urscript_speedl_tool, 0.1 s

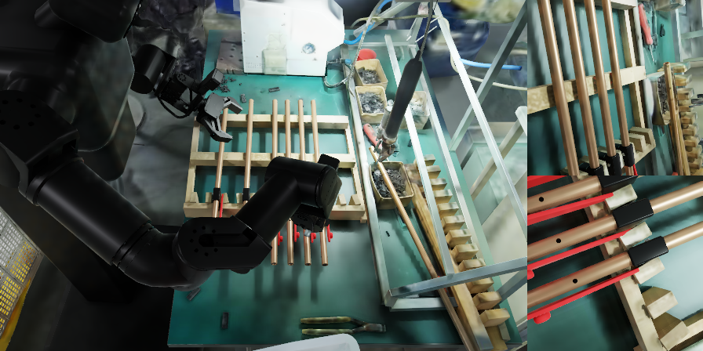R 116 923 534, 10 96 24, 91 1 -41, 13. L -71 893 838, 81 56 -17, -22 1 -98, 107. Camera 1039, 0 80 60, 100 0 0

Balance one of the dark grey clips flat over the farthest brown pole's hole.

speedl(in_tool([0.064, 0.022, 0.021, 0.16, 0.01, -0.71]), a=5) # right
rq_move(236) # right
speedl(in_tool([0.000, 0.000, 0.000, 0.00, 0.00, 0.00]), a=5) # left
rq_move(0) # left
